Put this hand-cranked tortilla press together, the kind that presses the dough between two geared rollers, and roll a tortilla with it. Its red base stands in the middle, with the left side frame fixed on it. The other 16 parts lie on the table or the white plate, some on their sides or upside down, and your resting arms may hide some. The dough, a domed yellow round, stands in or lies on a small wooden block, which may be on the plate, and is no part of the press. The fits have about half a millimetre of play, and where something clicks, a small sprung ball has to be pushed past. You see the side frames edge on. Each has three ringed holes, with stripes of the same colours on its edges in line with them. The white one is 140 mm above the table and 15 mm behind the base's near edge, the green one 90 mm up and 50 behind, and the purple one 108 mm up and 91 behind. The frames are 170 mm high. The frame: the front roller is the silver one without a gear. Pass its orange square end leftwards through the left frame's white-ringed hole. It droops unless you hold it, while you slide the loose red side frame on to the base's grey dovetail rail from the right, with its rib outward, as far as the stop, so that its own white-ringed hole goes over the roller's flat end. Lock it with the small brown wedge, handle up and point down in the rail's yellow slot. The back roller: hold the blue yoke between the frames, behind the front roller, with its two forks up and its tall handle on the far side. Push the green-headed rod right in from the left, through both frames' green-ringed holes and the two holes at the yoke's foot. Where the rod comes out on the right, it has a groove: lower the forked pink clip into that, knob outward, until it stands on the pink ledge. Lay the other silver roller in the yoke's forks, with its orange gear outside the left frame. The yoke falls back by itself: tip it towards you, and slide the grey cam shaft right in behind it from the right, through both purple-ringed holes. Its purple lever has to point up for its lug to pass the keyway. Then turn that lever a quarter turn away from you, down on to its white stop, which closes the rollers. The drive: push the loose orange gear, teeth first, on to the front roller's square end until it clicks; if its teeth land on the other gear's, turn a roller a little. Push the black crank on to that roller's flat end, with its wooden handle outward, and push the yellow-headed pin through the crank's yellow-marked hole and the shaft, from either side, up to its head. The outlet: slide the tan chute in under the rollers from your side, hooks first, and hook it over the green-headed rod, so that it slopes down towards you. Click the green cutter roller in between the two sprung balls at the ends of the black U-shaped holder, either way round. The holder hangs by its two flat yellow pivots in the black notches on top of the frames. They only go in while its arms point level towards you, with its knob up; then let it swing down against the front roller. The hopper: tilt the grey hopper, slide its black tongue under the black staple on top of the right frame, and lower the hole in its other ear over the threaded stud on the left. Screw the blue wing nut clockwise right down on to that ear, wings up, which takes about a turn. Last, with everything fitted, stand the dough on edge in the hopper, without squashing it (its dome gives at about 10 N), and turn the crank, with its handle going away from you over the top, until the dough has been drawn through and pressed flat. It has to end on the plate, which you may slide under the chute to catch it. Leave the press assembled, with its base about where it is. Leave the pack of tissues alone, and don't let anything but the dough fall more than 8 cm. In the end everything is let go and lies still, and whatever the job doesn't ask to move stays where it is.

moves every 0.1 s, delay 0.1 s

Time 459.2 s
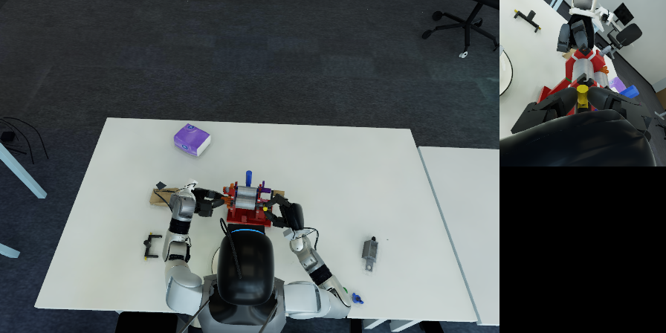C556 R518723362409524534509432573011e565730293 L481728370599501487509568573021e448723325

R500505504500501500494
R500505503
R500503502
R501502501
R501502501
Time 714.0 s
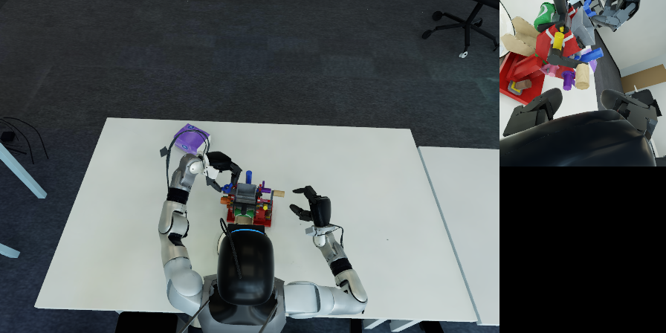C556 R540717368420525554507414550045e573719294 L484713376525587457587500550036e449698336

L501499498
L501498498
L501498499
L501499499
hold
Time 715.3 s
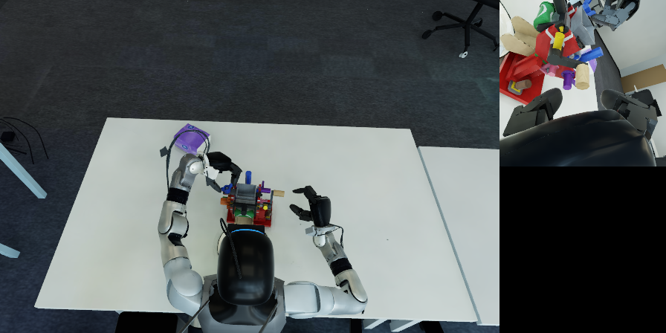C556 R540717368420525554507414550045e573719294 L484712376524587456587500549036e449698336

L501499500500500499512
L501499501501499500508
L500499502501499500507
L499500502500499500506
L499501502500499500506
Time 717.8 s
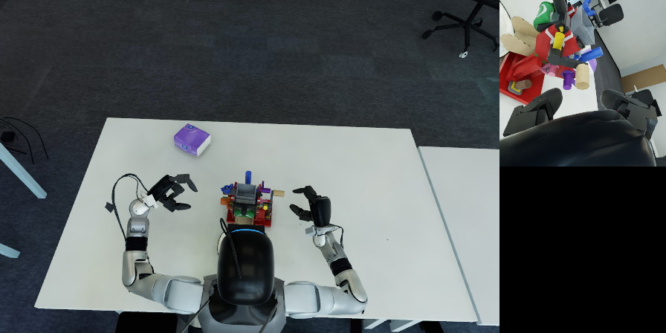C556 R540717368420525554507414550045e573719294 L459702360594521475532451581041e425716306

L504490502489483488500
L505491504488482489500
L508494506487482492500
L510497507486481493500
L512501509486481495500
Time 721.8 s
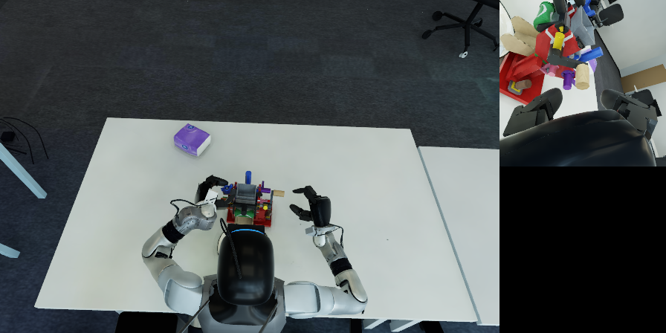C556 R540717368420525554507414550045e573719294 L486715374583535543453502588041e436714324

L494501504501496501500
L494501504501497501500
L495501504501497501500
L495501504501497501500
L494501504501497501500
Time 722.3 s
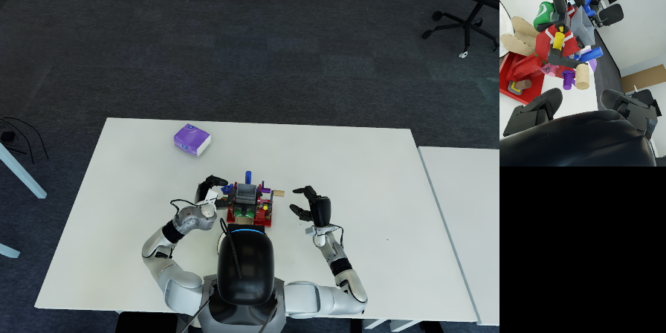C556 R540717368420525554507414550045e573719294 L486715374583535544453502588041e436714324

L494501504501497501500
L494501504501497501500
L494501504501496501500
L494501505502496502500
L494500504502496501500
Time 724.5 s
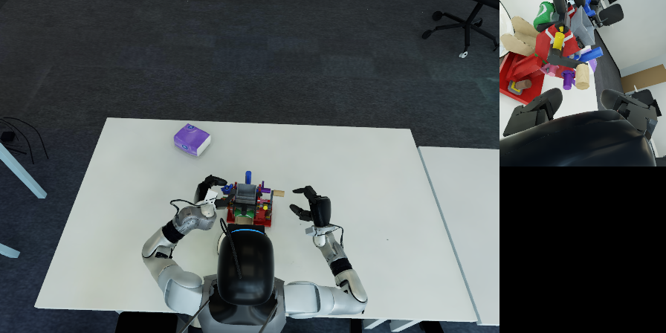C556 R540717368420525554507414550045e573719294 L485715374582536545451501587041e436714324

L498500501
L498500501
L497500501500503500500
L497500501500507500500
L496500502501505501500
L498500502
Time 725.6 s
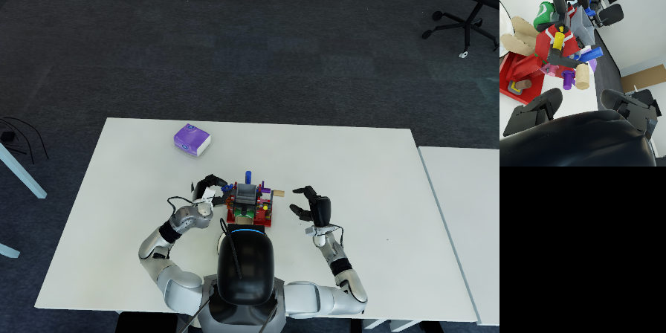C556 R540717368420525554507414550045e573719294 L485715375584536540457501590020e434712323

L499500501500499500484
L499500500500507500490
L499500500500514500490
L499500501501518500490
L500501501501519500490
L500501501501520501490
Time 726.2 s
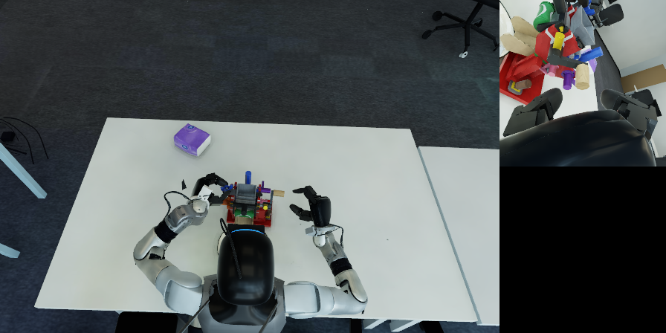C556 R540717368420525554507414550045e573719294 L485715374591535520478501597020e431709321

L501501500500520501490
L500501501500520501490
L500501501500520500490
L499501501500520500490
L499501501500521500490
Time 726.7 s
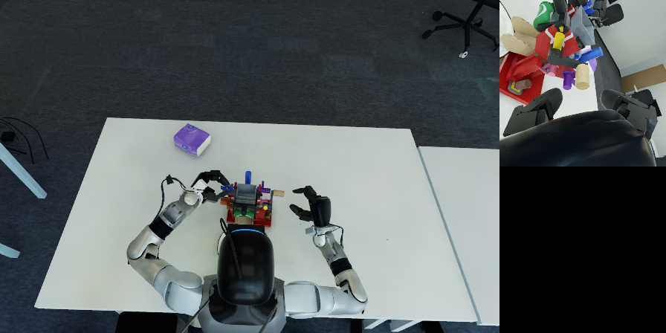C556 R540717368420525554507414550045e573719294 L485715375594534492508502600020e430706321

L499501501501521501490
L499501501501520501490
L499500501501520501490
L499500501501520500490
L499500501501520500490
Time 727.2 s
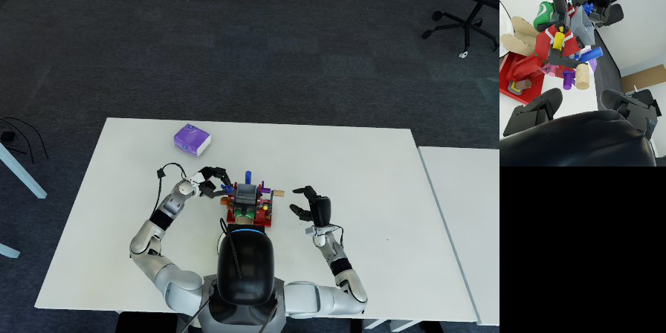C556 R540717368420525554507414550045e573719294 L485715375588534466536502593020e433704324

L499500500501520500490
L499500501501520500490
L499500501501521500490
L497500502501520500490
L499500501501520500490
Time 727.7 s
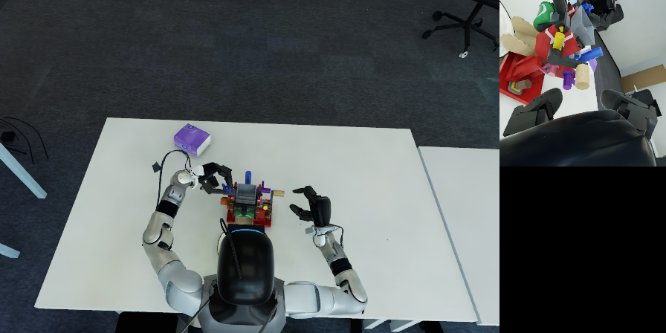C556 R540717368420525554507414550045e573719294 L485716375571534438566502575020e441704331

L499500501501512500490
L498500501501505500490
hold
hold
hold
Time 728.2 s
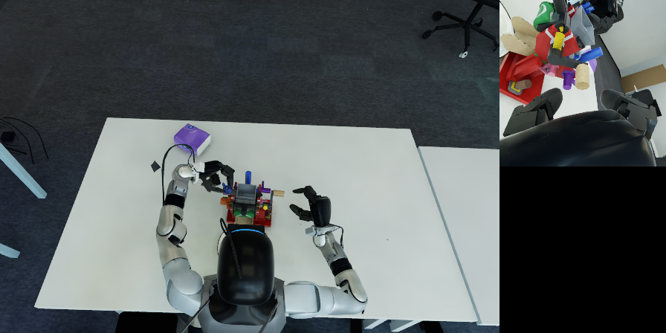C556 R540717368420525554507414550045e573719294 L484716375566534433571500570020e447702335

hold
hold
L499499500500499501515
L499499500500499500515
L499499500500500500511
L501500500500501499507
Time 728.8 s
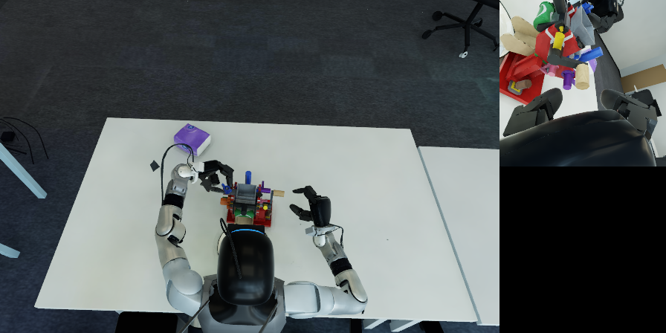C556 R540717368420525554507414550045e573719294 L483716375566535434570501571023e447702335

L502500499500501499506
L503499499500501499505
L504498499500501499505
L503498499504501503500
L503498499508501507500
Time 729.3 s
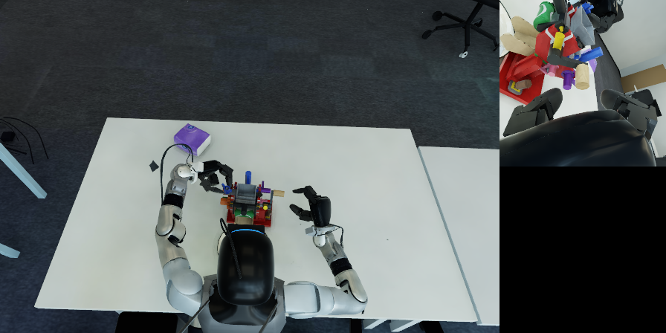C556 R540717368420525554507414550045e573719294 L483715375566535434570501571024e446702334

L503498499511501510500
L504499498511502511500
L504498498511502511500
L504498499511502511500
L504498499511501510500
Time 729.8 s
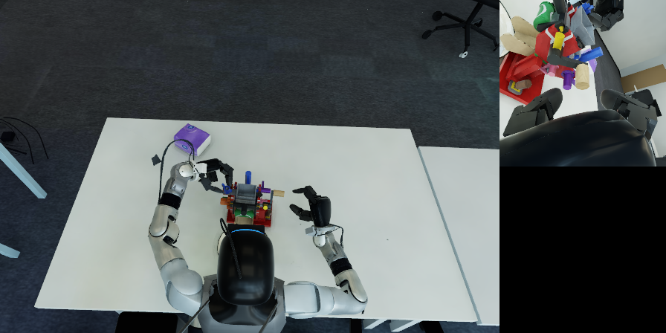C556 R540717368420525554507414550045e573719294 L483715375557558442571501571025e442699333

L504498499512501510500
L504498499512501510500
L504497499512501510500
L504498499512501510500
L504498499512501511500
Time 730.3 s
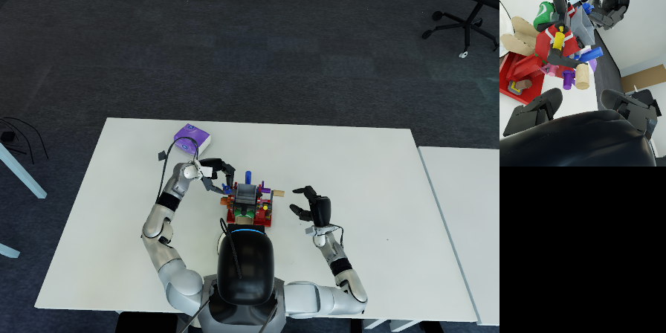C556 R540717368420525554507414550045e573719294 L483714375548573452571500571025e439697331

L503498499511501511500
L503498500511501510500
L503499500512501510500
L503499500512501510500
L503499500512501511500
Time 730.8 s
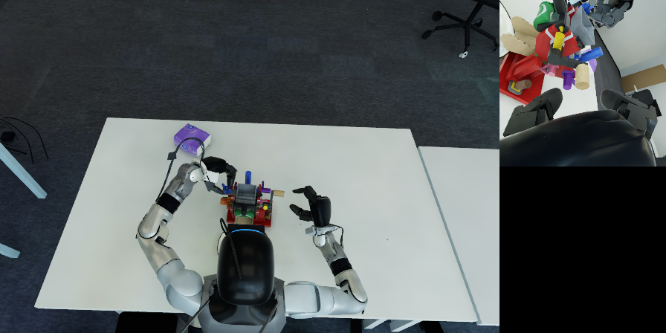C556 R540717368420525554507414550045e573719294 L483714375534587465571500570025e437694330

L502499500512501511500
L502499501512500510500
L502499501512500510500
L502499501512500510500
L502499501513500511500
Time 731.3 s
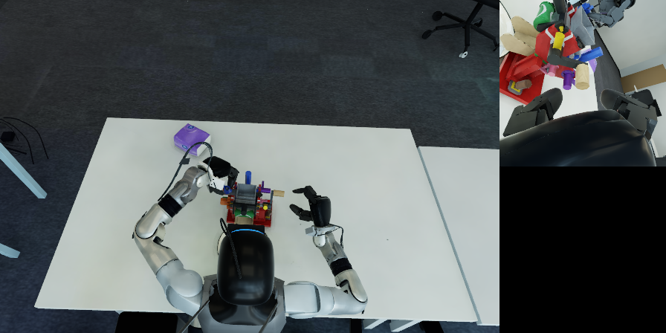C556 R540717368420525554507414550045e573719294 L484715375519596480572501569025e436692329

L501499501513500511500
L501499502513500511500
L501499502509500506500
L501499502505500503500
L501497501
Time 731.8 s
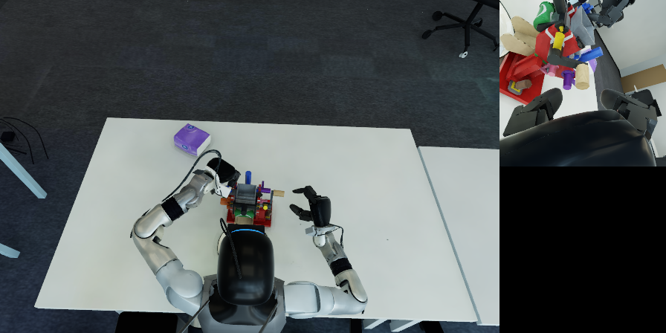C556 R540717368420525554507414550045e573719294 L484715375506600493572501569025e436690329

L501498501
L502497501
L502497501
L502497501
L502497501
L502497501
L502497501
L501497502
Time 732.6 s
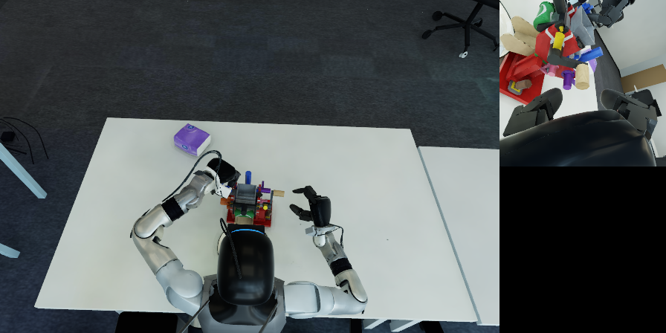C556 R540717368420525554507414550045e573719294 L484715375505600493572501569025e436690329

L501497501
L501498501
hold
hold
hold
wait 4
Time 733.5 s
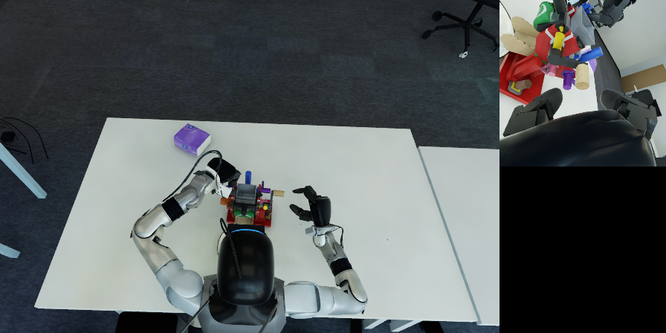C556 R540717368420525554507414550045e573719294 L484715375506600494573500569025e436690329

hold
L500500500500500499473
L500500500500500500473
L500501500500500500484
L500501500500500500484
L500501500500500500484
L500501500499506500490
L500501500499512500490
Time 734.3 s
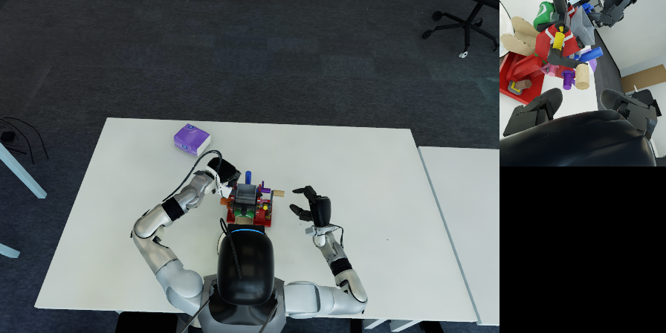C556 R540717368420525554507414550045e573719294 L484715375506600495574499568020e436690329

L500501499499516500490
L500501499499516499490
L500501499499516499490
L500501499499517499490
L500501499499517499490
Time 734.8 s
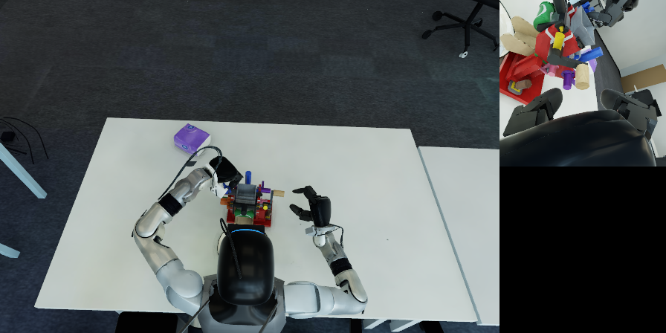C556 R540717368420525554507414550045e573719294 L484715375504600494589499545020e438690330

L500501499498517499490
L500501499498516500490
L499501499498516500490
L500501499499517499490
L499501499499516499490
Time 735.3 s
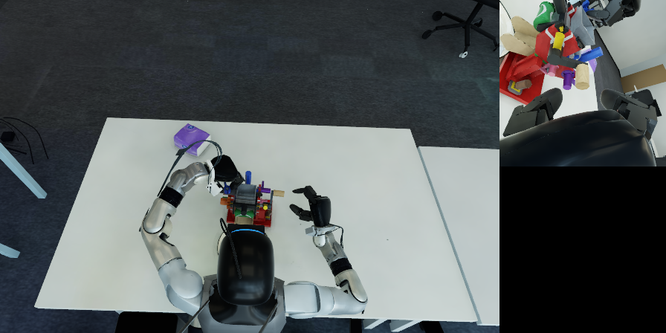C556 R540717368420525554507414550045e573719294 L484715375502600493598499521020e442690333

L500501498499511499490
L500501498499505500490
hold
hold
hold
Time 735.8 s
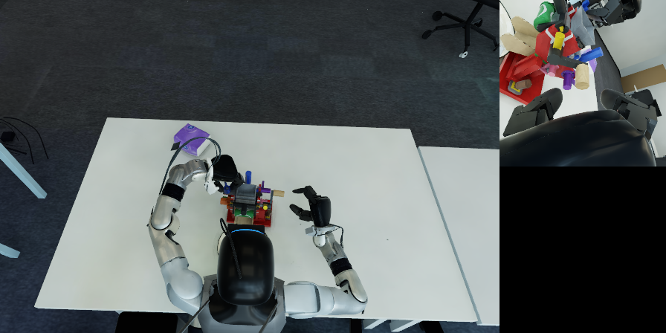C556 R540717368420525554507414550045e573719294 L484715376502600493599499515020e446690335

hold
hold
L500500499499500500514
L499500499499500500511
L499500499499500500508
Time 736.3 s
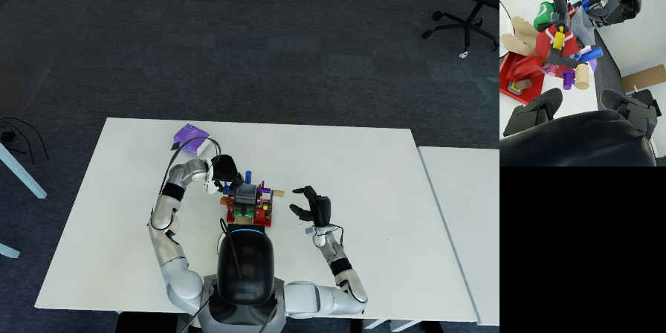C556 R540717368420525554507414550045e573719294 L484715376503600492599499515021e446690335

hold
hold
hold
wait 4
L500494500
L500487500
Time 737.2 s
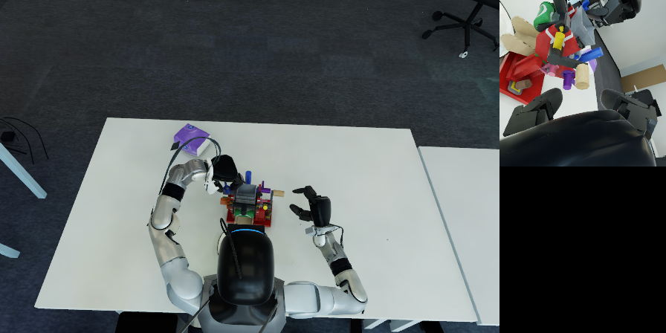C556 R540717368420525554507414550045e573719294 L484715375502600491599499515021e446689335

L500472500
L501460501
L502466499503501490540
L503478497505503482540
L501487492507504478540
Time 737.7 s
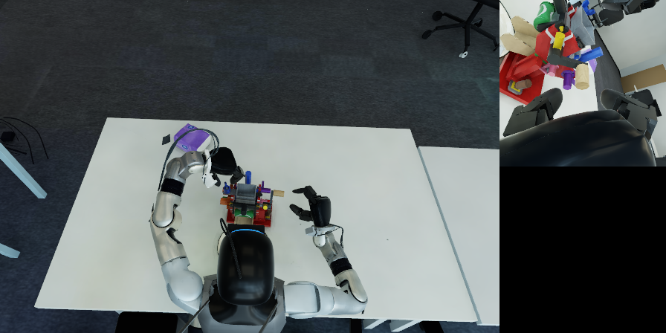C556 R540717368420525554507414550045e573719294 L483704375511599494598490514044e444687333

L505489487508505476538
L506494478508506476529
L509497471507507476521
L512503465505508481514
L516506463503508484510
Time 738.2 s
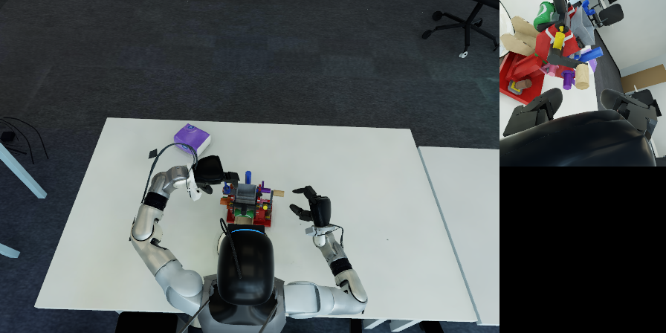C556 R540717368420525554507414550045e573719294 L483705365539592498592461506070e433692326

L515509463502507487508
L512505474502505491507
L510509477500503495506
L510515477497502497505
L509523472495502498505
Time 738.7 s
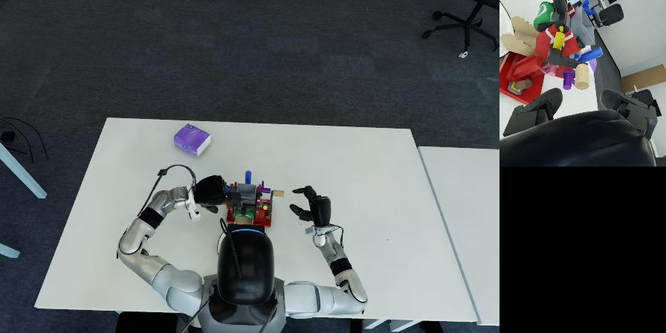C556 R540717368420525554507414550045e573719294 L487711352548587492588452501073e426696319

L509517478496502498505
L506522481494499501505
L504528483491497504505
L502534482489496505505
L501536484487493506500
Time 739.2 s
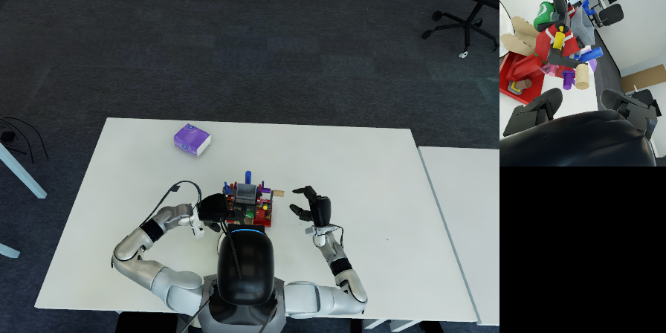C556 R540717368420525554507414550045e573719294 L489724341545587479589456510073e424699315

L499537487485490508500
L499525493490492506500
L499523495490490507500e499510495
L499523496489489507500e499511495
L500518498492490505500
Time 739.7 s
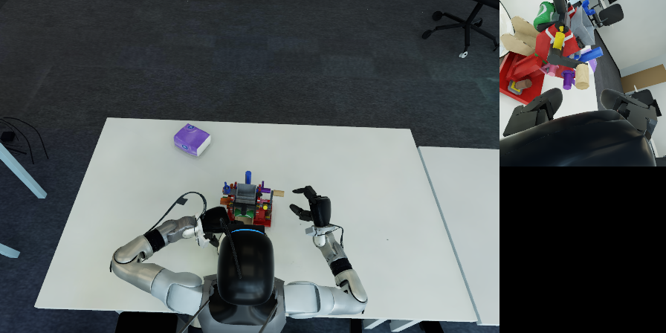C556 R540717368420525554507414550045e573719294 L488736337538587468591471529073e423702312

L500513500493490505500
L501514498492489506500
L501514497492489506500
L502513498493489506500
L502511499493489506500
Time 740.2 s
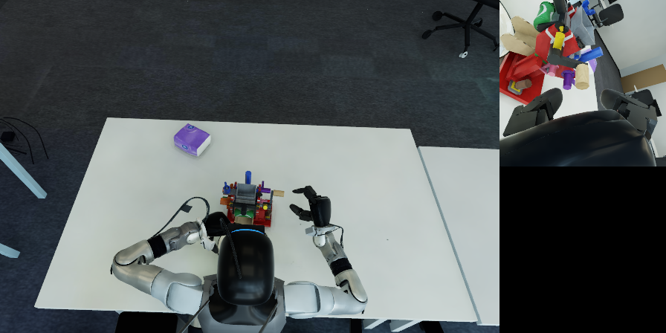C556 R540717368420525554507414550045e573719294 L487741337535587465588482544074e423704312

L502510499494489506500
L502508499495491504500
L503507499495490506500
L505507499495488507500
L504506499495488507500
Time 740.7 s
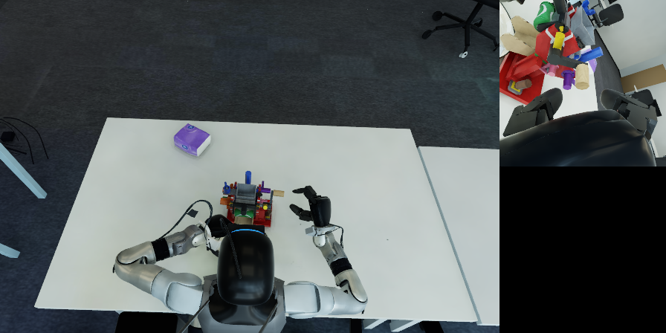C556 R540717368420525554507414550045e573719294 L488744336532586461582496557074e424705313

L502504499498492505500
L500502500500496502500
hold
hold
hold
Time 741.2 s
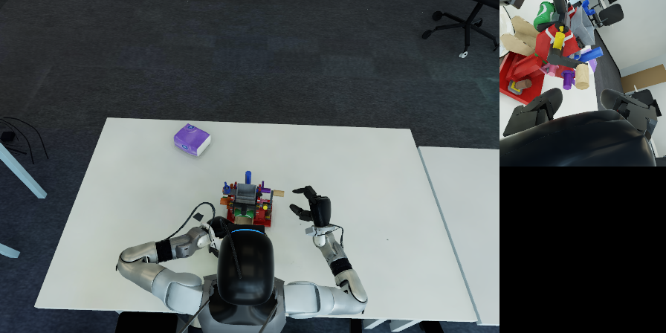C556 R540717368420525554507414550045e573719294 L489745336531586460578501563074e425707314

hold
hold
hold
hold
hold
hold
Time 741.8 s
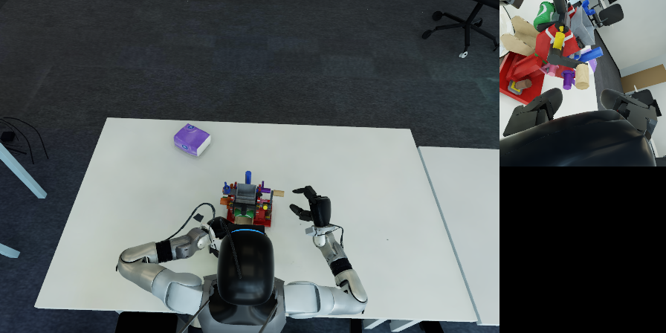C556 R540717368420525554507414550045e573720294 L489745336531586461578500563074e425707314

R505496497501503508500
R509492494503505515500
R512487492505507521500
R513484492506507523500
R508488494504505515500
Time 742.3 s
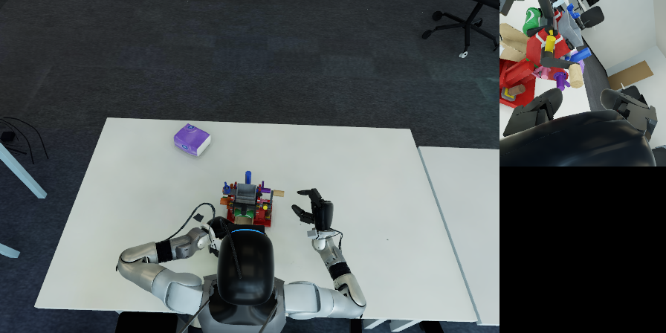C556 R543715366421507561527415545045e572721292 L489745336531587461578500563074e425707314

R504494497502502508500
R501497499
hold
hold
hold
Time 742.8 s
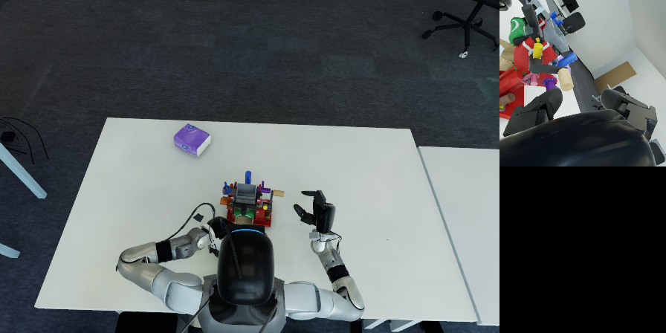C556 R544713365422500562534416542044e572723290 L489745336532587461578500563074e427709315

L511500500
L522501499
L528504498
L523509499
L513509500
L508512500
